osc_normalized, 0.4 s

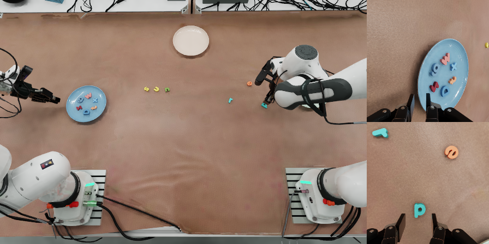R 394 -346 69, -1 1 -100, 81 -58 -1, 44. L 402 668 66, -3 -64 -76, 0 -77 64, 21. Camera -36 52 1027, 32 1 -95, -1 -100 -1

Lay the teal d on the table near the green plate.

[-0.003, 0.000, 0.002, 0.000, 0.000, 0.000, 0.01, 0.000, 0.002, -0.001, -0.001, 0.005, -0.001, 0.51]
